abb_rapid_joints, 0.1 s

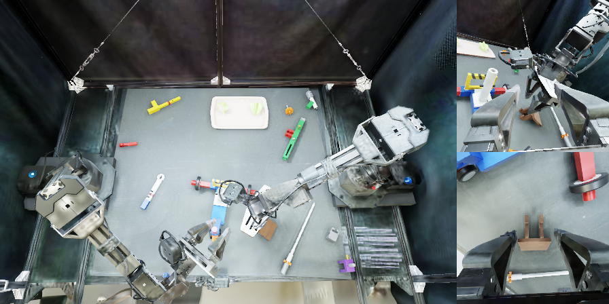R joints 21 12 20 -4 55 56, -133 -109 63, 4 6 -100, 85 -52 0, 49. L joints -47 38 -3 86 96 -155, -182 2 188, 77 -64 2, -56 -65 51, 49. Camera -319 -5 974, 41 -2 -91, -2 -100 2
T_ROB_R: MoveAbsJ [20.7,11.6,20.0,-3.9,54.6,55.5], vmax, fine, tool0;
T_ROB_R: g_MoveTo 49.0;
T_ROB_L: MoveAbsJ [-47.3,38.0,-3.1,85.9,96.2,-155.3], vmax, fine, tool0;
T_ROB_L: g_MoveTo 49.5;

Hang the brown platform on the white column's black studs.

T_ROB_R: g_MoveTo 49.3;
T_ROB_L: MoveAbsJ [-46.6,39.3,-4.6,86.8,96.1,-154.9], vmax, fine, tool0;
T_ROB_L: g_MoveTo 49.3;
